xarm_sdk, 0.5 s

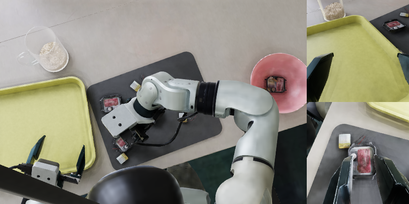R 185 20 24, -39 52 -76, 89 42 -17, 24. L 198 153 40, 85 -42 -31, -45 -89 -5, 82. Camera 78 -18 946, 18 -4 -98, -23 -97 0
right.set_servo_cartesian([185.4, 20.1, 23.6, -167.2, -38.9, 107.1])
right.set_gripper_position(248)
left.set_servo_cartesian([198.2, 152.9, 40.0, -171.1, -71.5, -35.5])
left.set_gripper_position(850)

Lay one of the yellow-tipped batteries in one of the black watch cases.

right.set_servo_cartesian([189.1, -3.5, 48.2, -167.7, -40.3, 101.1])
right.set_gripper_position(251)
left.set_servo_cartesian([198.2, 152.9, 40.1, -171.1, -71.5, -35.5])
